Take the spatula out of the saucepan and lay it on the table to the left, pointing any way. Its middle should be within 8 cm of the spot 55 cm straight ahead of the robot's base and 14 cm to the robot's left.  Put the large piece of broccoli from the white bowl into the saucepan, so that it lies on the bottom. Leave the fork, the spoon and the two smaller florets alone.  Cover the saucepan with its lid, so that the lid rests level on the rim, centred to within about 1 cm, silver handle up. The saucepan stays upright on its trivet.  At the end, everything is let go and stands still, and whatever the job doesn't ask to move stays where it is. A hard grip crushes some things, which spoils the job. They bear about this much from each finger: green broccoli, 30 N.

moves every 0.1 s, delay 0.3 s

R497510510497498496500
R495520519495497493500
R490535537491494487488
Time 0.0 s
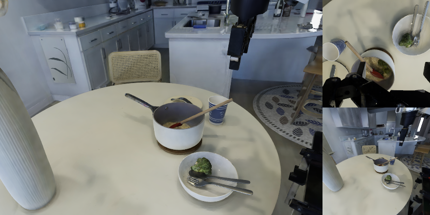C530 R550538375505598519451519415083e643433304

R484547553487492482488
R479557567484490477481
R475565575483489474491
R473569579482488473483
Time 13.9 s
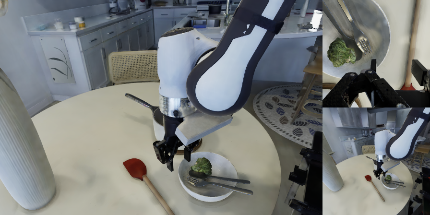C530 R516603358503600497418501443052e587451336

R514501517497496500500
R505500506498497500500
R500499500
R498499498
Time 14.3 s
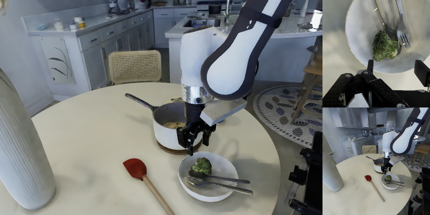C530 R529605373506600495421501439060e592450343

R498499498
R498499498
R498499498
R498499499
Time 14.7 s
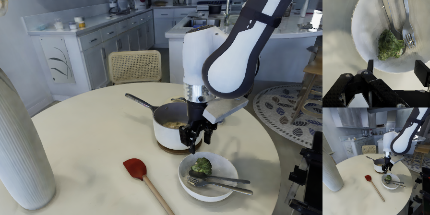C530 R531605374506600495422501438060e592450343

hold
hold
hold
R499500502
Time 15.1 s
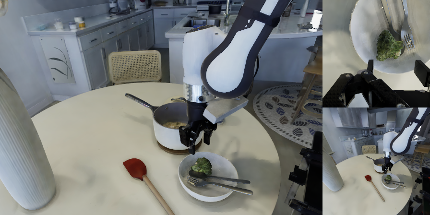C530 R530605374505600494422500437060e592450343

R498500502
R499500502
hold
hold
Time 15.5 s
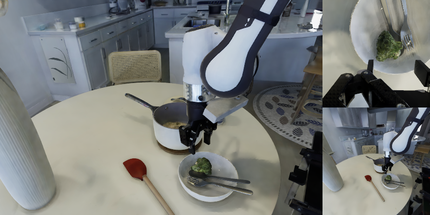C530 R530605373506600494422500437060e592450343

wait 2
R500514500
R501527499
R501542497
R499555498
R497553499
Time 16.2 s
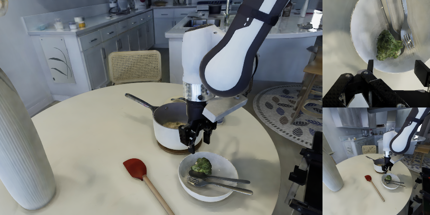C530 R530605374506600493422501437060e592451343

R495548500
R494539502
R494532502
R494522503
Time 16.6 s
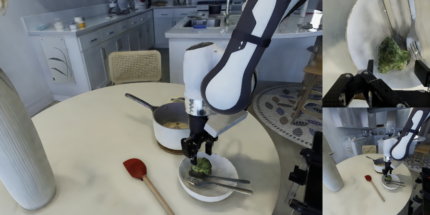C530 R532617372507599492422501437060e586457347

R494514503
R495509503
R495506503
R496506502502500502487
